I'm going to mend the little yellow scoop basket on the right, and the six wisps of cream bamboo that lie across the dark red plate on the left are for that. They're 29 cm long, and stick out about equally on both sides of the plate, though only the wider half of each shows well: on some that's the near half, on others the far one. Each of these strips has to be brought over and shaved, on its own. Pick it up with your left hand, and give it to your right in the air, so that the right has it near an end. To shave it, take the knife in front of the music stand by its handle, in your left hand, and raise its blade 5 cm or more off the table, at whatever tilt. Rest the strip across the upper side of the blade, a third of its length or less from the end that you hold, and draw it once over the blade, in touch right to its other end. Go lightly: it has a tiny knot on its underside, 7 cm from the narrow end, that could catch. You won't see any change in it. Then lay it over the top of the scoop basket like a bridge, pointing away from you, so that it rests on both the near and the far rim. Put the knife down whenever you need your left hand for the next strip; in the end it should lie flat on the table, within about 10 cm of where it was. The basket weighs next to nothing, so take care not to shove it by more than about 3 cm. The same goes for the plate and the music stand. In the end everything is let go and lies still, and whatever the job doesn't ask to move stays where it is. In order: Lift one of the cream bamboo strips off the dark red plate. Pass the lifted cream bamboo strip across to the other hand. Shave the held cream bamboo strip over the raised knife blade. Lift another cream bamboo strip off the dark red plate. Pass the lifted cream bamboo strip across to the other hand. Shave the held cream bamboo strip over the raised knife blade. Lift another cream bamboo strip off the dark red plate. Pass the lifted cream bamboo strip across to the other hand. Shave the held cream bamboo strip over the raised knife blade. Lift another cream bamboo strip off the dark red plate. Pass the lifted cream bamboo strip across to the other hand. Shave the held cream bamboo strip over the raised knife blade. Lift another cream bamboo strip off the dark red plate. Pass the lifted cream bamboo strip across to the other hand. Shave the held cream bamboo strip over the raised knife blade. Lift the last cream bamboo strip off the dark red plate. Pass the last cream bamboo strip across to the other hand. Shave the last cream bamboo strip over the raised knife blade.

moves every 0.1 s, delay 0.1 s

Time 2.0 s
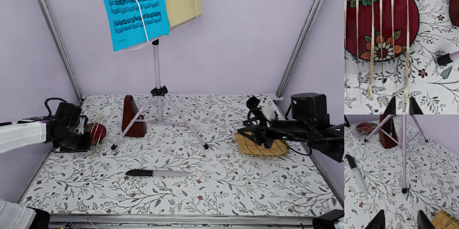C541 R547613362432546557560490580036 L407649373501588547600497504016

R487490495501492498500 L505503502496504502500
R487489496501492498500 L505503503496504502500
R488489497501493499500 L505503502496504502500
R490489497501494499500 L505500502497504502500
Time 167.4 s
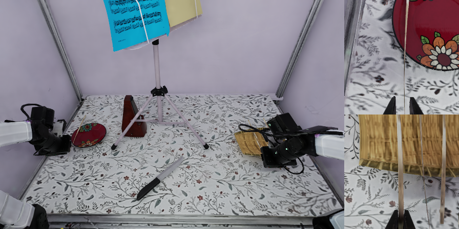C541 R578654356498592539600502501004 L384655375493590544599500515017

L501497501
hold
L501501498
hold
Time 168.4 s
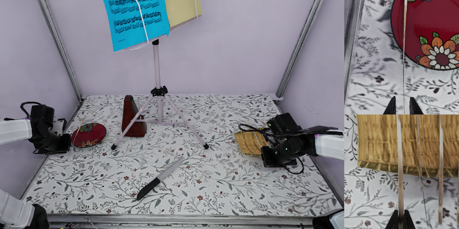C541 R578654357499592539600501500004 L384655375494590542599500513017

R501517499 L500514509
R502516497 L500510508
R504517495499500498496 L500508508
R505518493498500497496 L500508507
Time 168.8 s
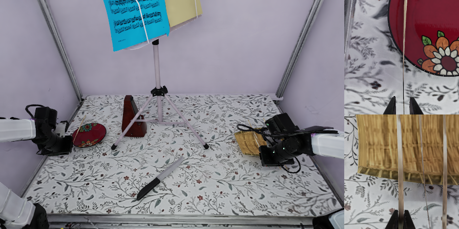C541 R578655359499591540600501500004 L384659377495591541599500513017

R505519492497500497496 L500510506
R504518492497500497496 L501509504
R504516492497500498496 L501508503
R504515491497500498496 L501507502
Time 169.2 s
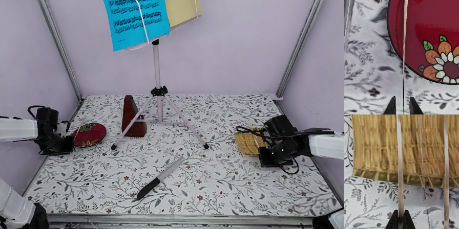C541 R578657359500591541600500500004 L383661378495591542599500513017

R504514491497499498496 L501506500
R504514490497500498496 L501506499
R504514489497499498496 L502505498
R504513489497499498496 L502505498
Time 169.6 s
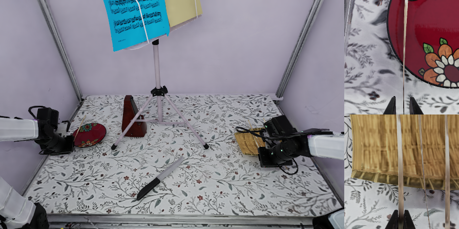C541 R578658360500591541600500499004 L383661379495590542599500513017

R504512489496499498496 L502506497
R504512490497499498496 L501505498
R503510491497499498496 L501503499
R503507493
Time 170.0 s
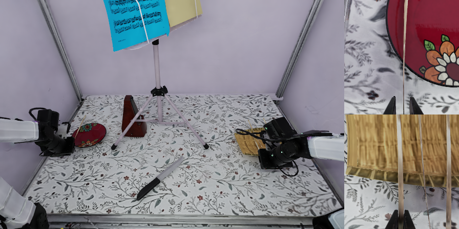C541 R579660358501592540600500499004 L383662378495590542599500513017

R501503497
hold
hold
hold
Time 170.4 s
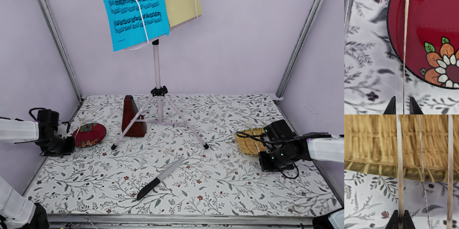C541 R579661357501592538600499499004 L383662379495590543599499514017

hold
R500499500500500500514 L500501499499500500484
R500499500500500500509 L500500499499500500484
R500499500500500500507 L500500499499500500493
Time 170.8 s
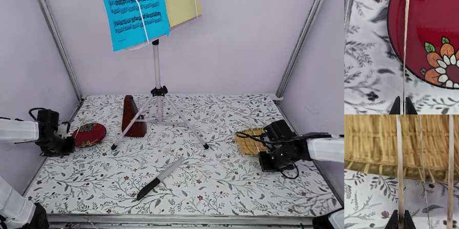C541 R579661357501592538600498500014 L383662379495590543599499514001

R500499500
R500499500
R500499500
hold
R496481493500495501500 L503484491499501500500
R492463486501489501500 L505467482499502500500
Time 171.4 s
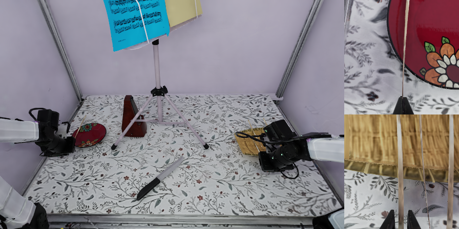C541 R579661357502592538600498500013 L383662379495590543599499514001

R483459486502485502500 L511463470499506500500
R474462492503482504500 L516464464501509500500
R470475495501481504500 L520472462501512500500
R477488494498485503500 L519488465498512500500
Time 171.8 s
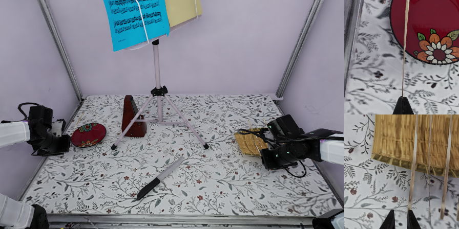C541 R575651354496590543599498513013 L385652372495589545599499512001

R476487496499486503500 L520494462496513500500
R472484499500485504500 L521494461497514501500
R467481501501483505500 L524491456498516501500
R472483502501486505500 L520491465499514501500
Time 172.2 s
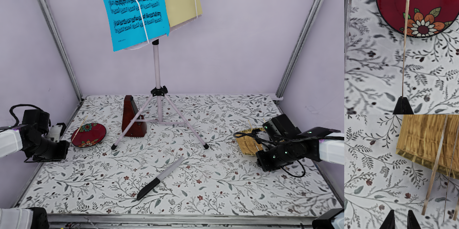C541 R569650352490591541596498528013 L390649361500590543600499503001

R472485501501486504522 L519491464499514500500
R471485500500485504522 L520494462497514500500
R467483500501482505515 L524493455497516500500
R472484502501486505500 L520494463498514500500
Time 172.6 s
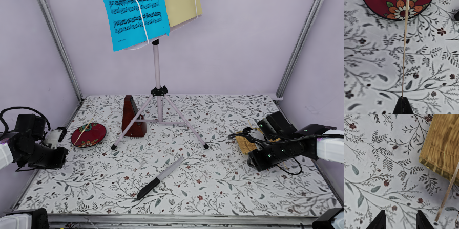C541 R562647352483590540591499541034 L395644352504589545600499492001

R469483501501483505500 L524495465497517500500
R463482500501480505500 L528496467496521501500
R464481500501481505500 L528497471496520501500
R460479498502479506500 L530493478498523501500
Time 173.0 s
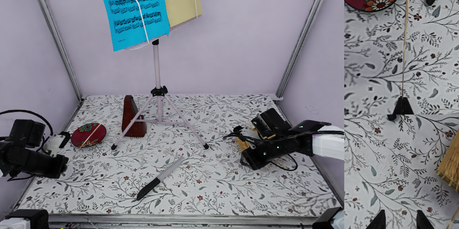C541 R553644352474589537582500557034 L404641341512590542597499474001

R457478497502476506500 L532490485499524501500
R452476496502473506500 L537486491501528500500
R449474495502471507500 L540482497502529499500
R450474493501470507500 L540482500503529499500
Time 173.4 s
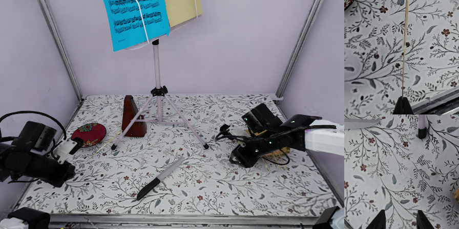C541 R543640351465588533570500572034 L412640336520591537589499454001

R451474492501469507500 L540482501503530499500
R451474490501469506500 L541482501503530499500
R451474489501468506500 L542480502504530498500
R451474487501468506500 L543480503505531497500
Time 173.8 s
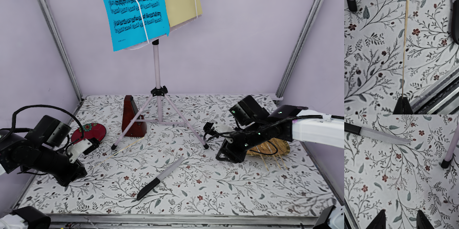C541 R527633350453585523544500590034 L424637335529592527571498430001

R452474487501468507500 L544479503505531496500
R453474486501468507500 L543479503506531496500
R454474485500468506500 L544479503506530496500
R455474485500469506500 L539479503506527495500
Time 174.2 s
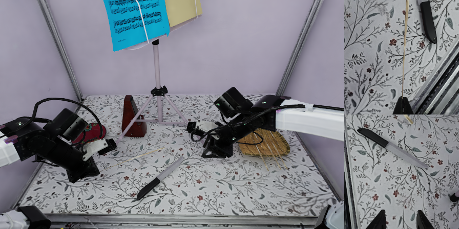C541 R516628349447584513520498598034 L434635334534593517552497415001

R458476485499470506500 L534481503505524495500
R472483485498478505500 L524484503505517495500
R478495486497485504500 L518487502505513495500
R483504487496490503500 L514488501505510495500
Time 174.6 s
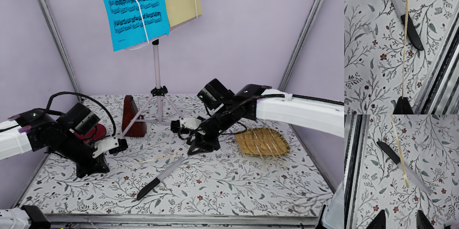C541 R504624348443582502496495600034 L441633335537592511536497407001

R481508489496493503500 L513488502504509495500
R483505492497495504500 L513488503504507495500
R483502495498496505500 L512488503504506495500
R484500497498497506500 L510489503504505496500
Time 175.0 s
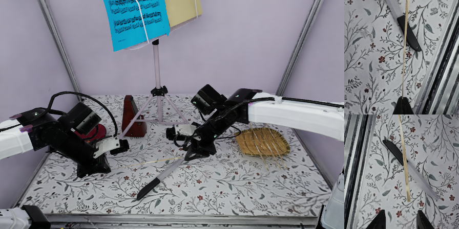C541 R501628345444583497491497600034 L442632334538592510532497405001

R485503497498498505500 L510489503504505496500
R486505496497498504500 L510489503504505496500
R487506496497498504500 L509490503504504496500
R488508496496499503500 L506494502503503497500
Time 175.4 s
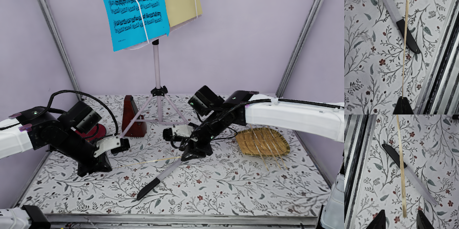C541 R498629345443582498489495599034 L444630335540591511529499404001

R489509496496499503500 L503497501
R491508496496500502500
R493505496496500502500
R494502496496500503500
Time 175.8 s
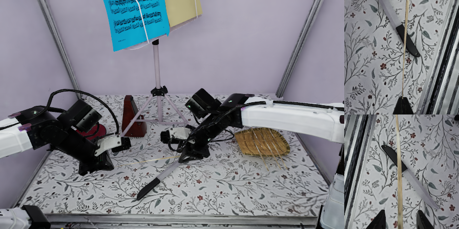C541 R497631345442582497488495599034 L445630335542590511527499404001

R495501497496500503500
R495502497496500502500
R496501496496500502500
R496501496496500502500
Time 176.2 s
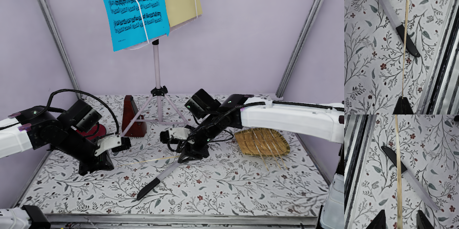C541 R496631345442581497489495599034 L445630335542590511527499404001

R497500496497499502500
R498500497
R499500498
hold
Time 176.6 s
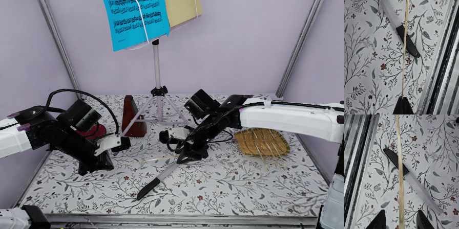C541 R495631345441580495489498599034 L445629335542590512527500404001

hold
hold
hold
R501500501500500500465
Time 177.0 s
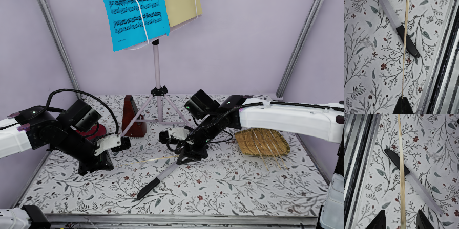C541 R495631344440580494488498599034 L445629335542590512527500404001

R501500501500500500465
R501500500500500500481
hold
hold
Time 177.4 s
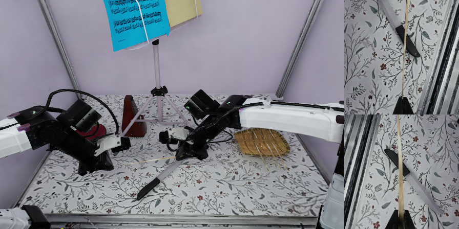C541 R495631344440580494488498599004 L445630335542590511527500404001

hold
L499501500499499500524
L499501500500499500524
L499501500500499500519
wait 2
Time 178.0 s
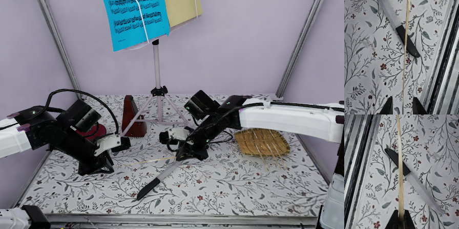C541 R495631344441580494488499599004 L445629335542590512527500404023

hold
R507510503500503500496 L497496500
R515521505500507501496 L495492499
R518519510500514501496 L495492499
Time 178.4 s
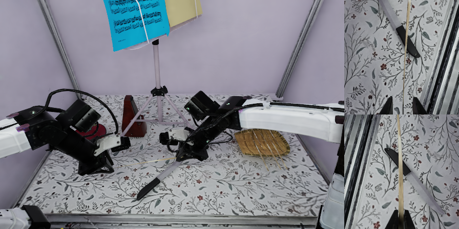C541 R496634344441581493488500599004 L445629335543590512527500404023

R517503518501521504496 L496493498
R509482527505525507496 L506506499499494500528
R507475530507526508496 L517519501499488499528
R506478526506522506496 L518523502500487499518
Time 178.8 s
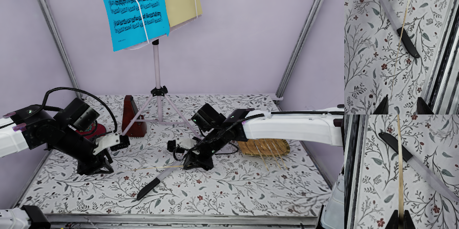C541 R502641344442582498503504600004 L445628335543589513529500404042

R507484524505521504496 L523531504500483499500
R509487524504521503496 L525533510501479498500
R509488522504518503496 L523529511501480498500
R509486521504517503496 L525531512501479498500
